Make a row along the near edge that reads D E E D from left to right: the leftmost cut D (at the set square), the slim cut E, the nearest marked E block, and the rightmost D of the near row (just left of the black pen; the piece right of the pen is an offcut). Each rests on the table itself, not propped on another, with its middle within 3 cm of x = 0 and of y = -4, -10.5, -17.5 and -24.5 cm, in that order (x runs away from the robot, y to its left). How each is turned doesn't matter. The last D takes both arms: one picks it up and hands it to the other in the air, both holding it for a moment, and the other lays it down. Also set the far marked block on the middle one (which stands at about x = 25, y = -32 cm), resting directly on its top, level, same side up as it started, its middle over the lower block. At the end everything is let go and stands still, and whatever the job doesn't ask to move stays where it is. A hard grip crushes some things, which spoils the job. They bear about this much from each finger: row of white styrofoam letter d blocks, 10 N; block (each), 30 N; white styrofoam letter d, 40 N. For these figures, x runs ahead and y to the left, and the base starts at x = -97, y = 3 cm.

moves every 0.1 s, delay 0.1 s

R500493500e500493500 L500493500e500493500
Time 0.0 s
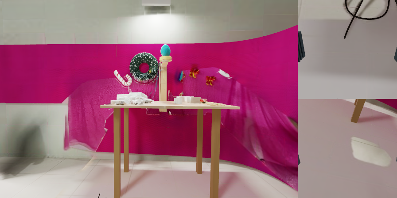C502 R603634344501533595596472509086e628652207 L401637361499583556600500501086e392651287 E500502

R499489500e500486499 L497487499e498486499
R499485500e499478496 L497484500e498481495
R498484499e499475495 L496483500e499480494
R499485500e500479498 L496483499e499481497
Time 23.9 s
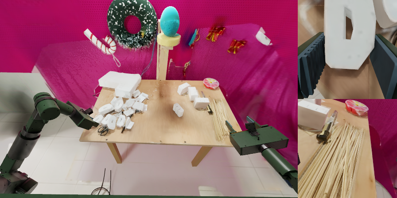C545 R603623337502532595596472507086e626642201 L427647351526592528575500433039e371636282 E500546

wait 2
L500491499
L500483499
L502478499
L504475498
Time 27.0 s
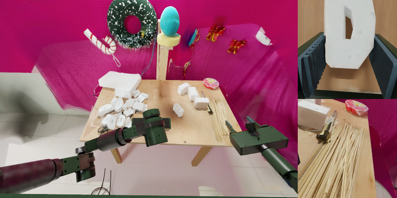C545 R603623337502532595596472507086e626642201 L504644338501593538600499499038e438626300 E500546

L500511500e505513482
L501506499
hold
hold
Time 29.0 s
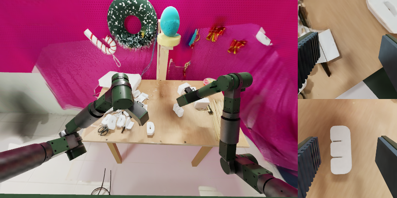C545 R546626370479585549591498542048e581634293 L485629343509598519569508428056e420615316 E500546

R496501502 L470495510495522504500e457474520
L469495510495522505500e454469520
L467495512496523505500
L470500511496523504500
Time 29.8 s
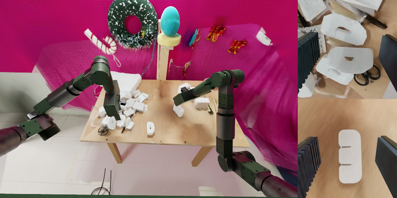C545 R543628371479587545590500543048e579632294 L461630352502600501506501400056e394599325 E500546

L496501502
hold
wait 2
R500509501
R501517502
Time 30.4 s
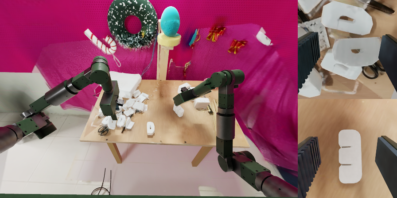C545 R543628372478586546590500543048e579633294 L459631353500600500500500400056e391597326 E500546

R502520501
R501520501500499499500
R500517500
R501515500
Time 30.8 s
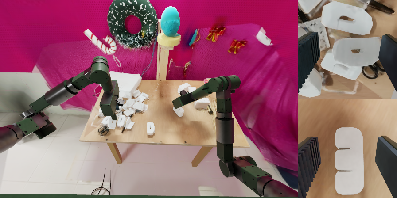C545 R543635373478586546590499544048e580636290 L459631353500600500500500400056e391597326 E500546

R501514500
R500514500
R500514499
R500514499
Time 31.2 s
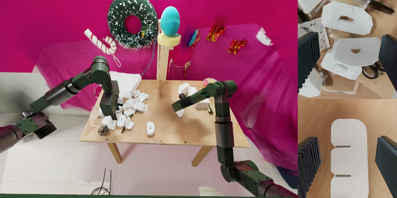C545 R543641373478586546590499544048e581638287 L459631353500600500500500400056e391597326 E500546

R500508500
R500502500
hold
hold
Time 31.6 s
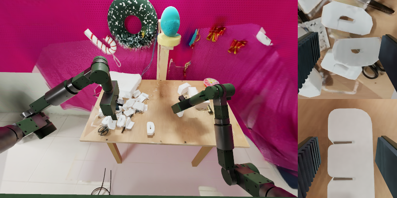C545 R543644373478586546590499544048e582639285 L459631353500600500500500400056e391597326 E500546

R500500500500500500475
R500500500500500500475
R500500500500500500490
hold
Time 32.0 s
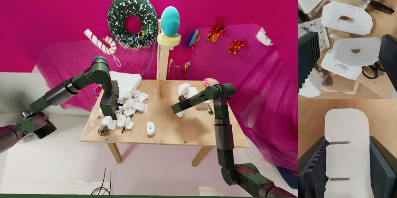C545 R543644373478586546590499544028e582639285 L459631353500600500500500400056e391597326 E500546

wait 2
R500492500500500500506
R500485499
R498480498
R497476497
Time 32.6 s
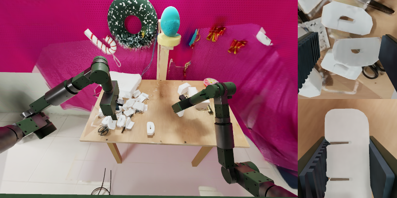C545 R544641372479587545590499544028e582638286 L459631353500600500500500400056e391597326 E500546

R498485498
R500496500
hold
hold
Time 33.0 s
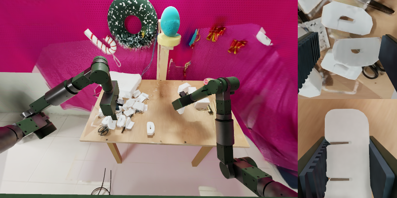C545 R543635372478586546590499544028e580636289 L459631353500600500500500400056e391597326 E500546

R492499495500503500500
R484498489500507500500
R472497481500510500500
R465497477500513500500
R459497471500515501500
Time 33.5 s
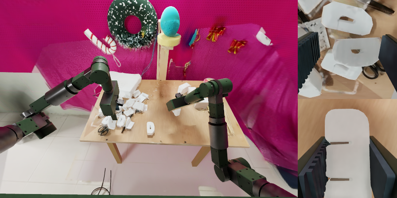C545 R535635367485586548595499532028e572636286 L459631353500600500500500400056e391597326 E500546

R458497467500516501500
R470500461500516500500
R483503456500516500500e482506475
R493513467500511500500e497509479
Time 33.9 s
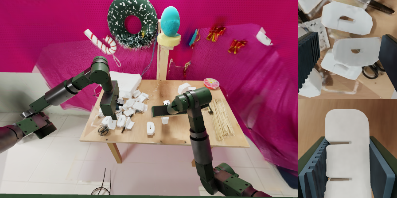C545 R521634352495586551600501508028e558637278 L459631353500600500500500400056e391597326 E500546

R498520480500506499500
R501518491500503500500
R500514497
R500511500
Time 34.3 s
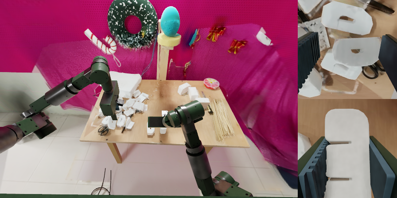C545 R519641344500586551600500499028e559641270 L459631353500600500500500400056e391597326 E500546

R500509500e509503502
R500505499e508501504
hold
hold
